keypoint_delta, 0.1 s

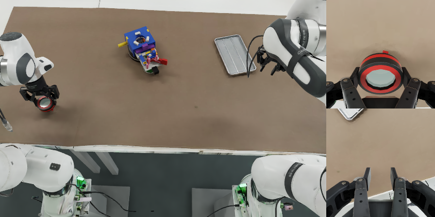R 409 784 553, 0 100 0, 92 0 -40, 38. L -489 984 504, 0 97 -23, 100 2 9, 73. Camera 1031, 2 90 44, 100 -2 0

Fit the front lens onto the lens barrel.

R500500500496500502504500498 L535473529467500510551502500
